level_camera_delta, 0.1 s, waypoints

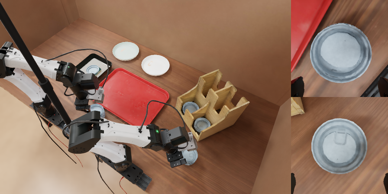R 154 873 318, 53 84 8, 14 0 -99, 95. L -285 849 556, 16 99 1, -4 1 -100, 78. Camera 965, 0 81 58, 100 0 0

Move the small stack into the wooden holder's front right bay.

R500499500501499500501 L501492500500500498496
